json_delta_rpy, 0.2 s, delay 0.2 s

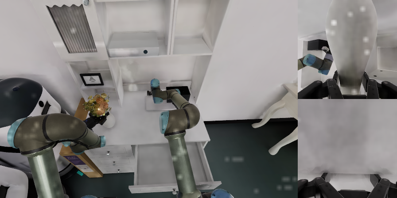R 917 -55 5, 45 -1 -89, 1 100 0, 84. L 576 332 189, 78 -61 -12, 61 79 0, 50. Camera -75 13 988, 69 -1 -72, -4 -100 -2

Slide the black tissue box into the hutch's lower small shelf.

{"right": {"position": {"x": -18.0, "y": 3.6, "z": 0.7}, "rotation": {"roll": 0.0, "pitch": 0.1, "yaw": 3.3}}, "left": {"position": {"x": -24.7, "y": -15.6, "z": 0.9}, "grip": 0.12}}
